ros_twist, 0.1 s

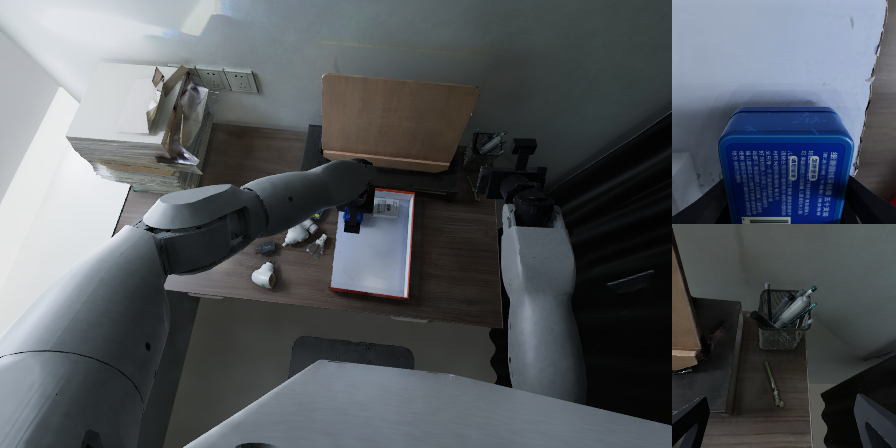R 595 -297 234, 79 -10 -61, -1 -99 15, 89. L 548 54 24, 0 0 -100, 2 100 0, 56. Base. Head 5 69. Camera 155 64 945, 35 4 -94, 10 -99 -1

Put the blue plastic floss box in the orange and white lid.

right_twist: {linear: {x: 0.000, y: 0.000, z: 0.000}, angular: {x: 0.00, y: 0.00, z: 0.00}}
right_gripper: {position: 0.089}
left_twist: {linear: {x: 0.003, y: -0.001, z: 0.000}, angular: {x: -0.01, y: -0.03, z: 0.02}}
left_gripper: {position: 0.071}
cmd_vel: {linear: {x: 0.000, y: 0.000}, angular: {z: 0.00}}
head: {pan: 0.00, tilt: 0.00}
